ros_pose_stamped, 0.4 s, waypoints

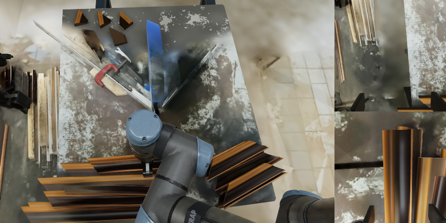R 341 61 112, 0 0 -100, -100 0 0, 74. L 474 436 233, 0 0 -100, -5 -100 0, 88. Camera 171 52 939, 36 -8 -93, -8 -100 5
right_pose: {position: {x: 0.3413, y: 0.0609, z: 0.1122}, orientation: {x: 0.708, y: -0.706, z: 0.000, w: 0.002}}
right_gripper: {position: 0.0740}
left_pose: {position: {x: 0.4741, y: 0.4357, z: 0.2333}, orientation: {x: -1.000, y: 0.026, z: -0.002, w: 0.001}}
left_gripper: {position: 0.0876}

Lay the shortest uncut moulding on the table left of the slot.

right_pose: {position: {x: 0.3413, y: 0.0601, z: 0.0324}, orientation: {x: 0.708, y: -0.706, z: -0.001, w: 0.002}}
right_gripper: {position: 0.0742}
left_pose: {position: {x: 0.4723, y: 0.4353, z: 0.2335}, orientation: {x: -1.000, y: 0.026, z: -0.002, w: 0.001}}
